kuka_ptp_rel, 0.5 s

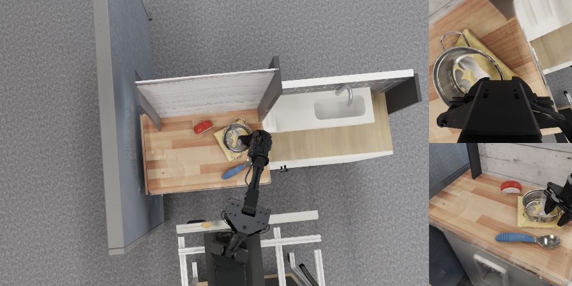R joints -21 23 20 17 46 -7, 315 -100 32, 9 15 -98, -43 -89 -18, 29. Camera 184 21 1293, 11 -1 -99, -9 -100 0

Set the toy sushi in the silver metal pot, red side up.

PTP_REL {A1 11.51, A2 -8.57, A3 2.43, A4 -7.05, A5 -3.32, A6 28.49}
GRIP(50.4)
